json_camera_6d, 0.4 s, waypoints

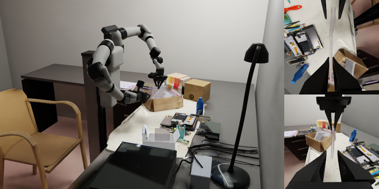R 34 8 1870, 61 -10 79, 78 21 -59, 31. L 112 -49 1943, -11 97 20, -78 -21 59, 9. Camera 846, 0 -94 -34
{"right": {"position": [0.034, 0.008, 1.870], "rotation": [0.107, -0.973, -0.202, 0.784, 0.208, -0.585], "gripper": 0.031}, "left": {"position": [0.112, -0.049, 1.943], "rotation": [-0.621, 0.094, -0.778, -0.776, -0.210, 0.595], "gripper": 0.009}}

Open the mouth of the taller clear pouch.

{"right": {"position": [0.042, 0.007, 1.878], "rotation": [0.108, -0.973, -0.202, 0.778, 0.209, -0.593], "gripper": 0.000}, "left": {"position": [0.113, -0.049, 1.945], "rotation": [-0.629, 0.092, -0.772, -0.770, -0.213, 0.601], "gripper": 0.000}}
